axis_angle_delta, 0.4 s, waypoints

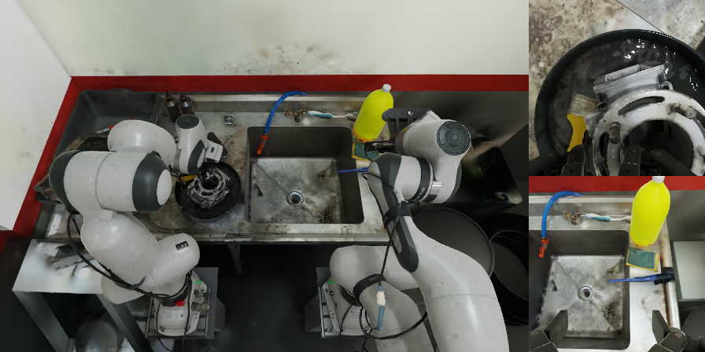R 349 -363 706, 51 0 -86, 0 -100 0, 89. L 421 239 393, 0 0 -100, -83 -56 0, 33. Camera -185 11 1518, 47 -1 -88, 0 -100 1

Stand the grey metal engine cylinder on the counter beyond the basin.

left position: 0.5 0.0 4.7; rotation: 0.81 -0.14 0.57 0.1; gripper: 0.0
